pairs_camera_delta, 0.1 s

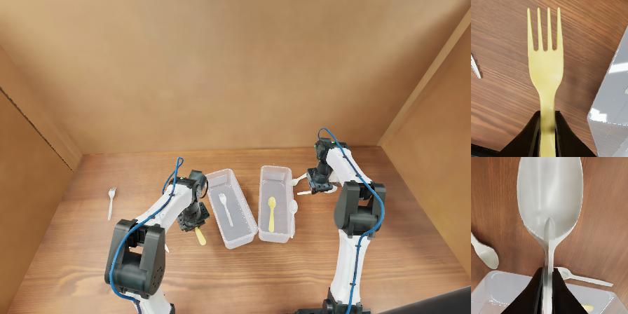R 323 139 939, -1 67 74, 16 74 -66, 8. L -145 254 831, -1 68 74, 87 -36 34, 13. Camera 891, 1 -66 -75

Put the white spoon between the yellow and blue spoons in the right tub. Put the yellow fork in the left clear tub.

R: position x=+1 y=-2 z=-2 rotation rx=+0.4 ry=+0.0 rz=-0.1 grip=-8 | L: position x=+1 y=-2 z=-1 rotation rx=+0.3 ry=+0.1 rz=+0.0 grip=-13
